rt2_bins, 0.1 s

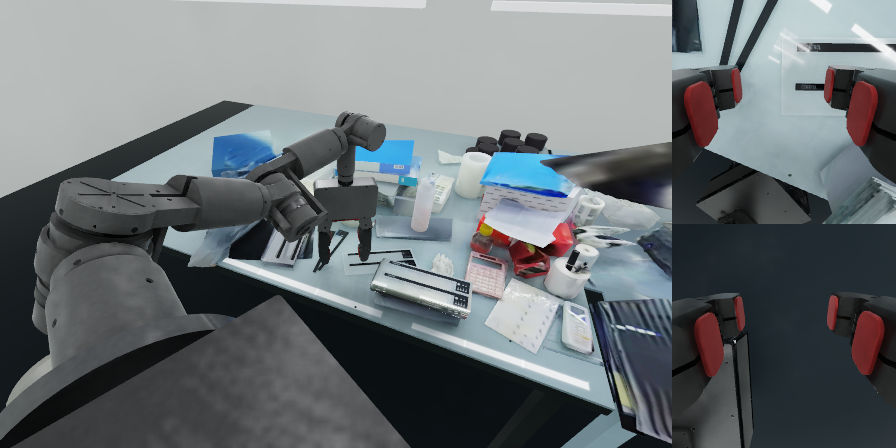R 368 -414 -127, 17 0 -99, 1 -100 0, 106. L 619 627 35, 2 2 -100, 81 -59 1, 106. Base. Head 50 39. Camera 116 47 768, 50 61 -62, 78 -63 0

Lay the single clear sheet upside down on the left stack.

0 129 128 128 128 128 127 0 127 127 126 128 128 128 1 128 128 128 128 128
